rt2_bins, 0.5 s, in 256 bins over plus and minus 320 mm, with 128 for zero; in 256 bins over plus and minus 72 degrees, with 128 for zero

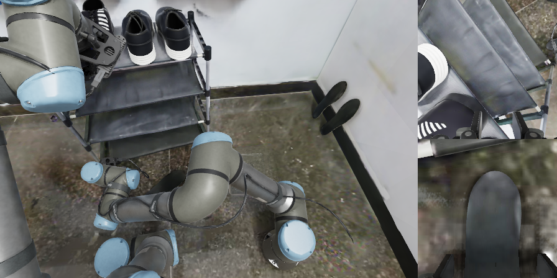R 352 395 7, 28 1 -96, 2 -100 0, 88. L 382 239 660, 54 15 -83, -77 48 -41, 35. Camera -111 -9 1007, 57 -4 -82, -8 -100 -1

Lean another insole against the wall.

0 128 128 128 128 128 127 79 128 128 128 128 128 128 153
